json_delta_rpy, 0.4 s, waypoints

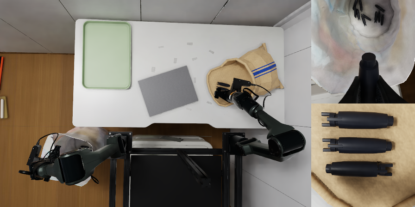R 258 -255 52, 19 -5 -98, -19 -98 1, 99. L -98 615 80, -10 9 -99, 96 -24 -12, 12. Camera 160 190 1116, 4 -6 -100, 2 -100 6

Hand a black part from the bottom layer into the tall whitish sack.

{"right": {"position": {"x": 6.5, "y": -1.1, "z": -31.9}, "rotation": {"roll": 0.0, "pitch": 0.0, "yaw": -0.3}}, "left": {"position": {"x": -0.1, "y": 0.3, "z": 0.0}, "rotation": {"roll": 0.1, "pitch": 0.0, "yaw": 0.5}, "grip": 0.44}}
